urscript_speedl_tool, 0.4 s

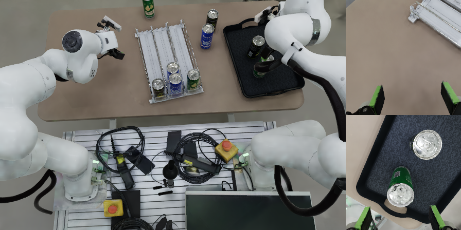R 384 941 591, 0 100 1, 76 0 65, 83. L -280 1020 666, 15 87 47, 86 12 -50, 83. Camera 1120, -1 94 33, 100 1 0

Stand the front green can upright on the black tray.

speedl(in_tool([-0.001, 0.000, -0.021, 0.00, 0.00, 0.00]), a=5) # right
rq_move(1) # right
speedl(in_tool([0.000, 0.000, 0.000, 0.00, 0.00, 0.00]), a=5) # left
rq_move(1) # left
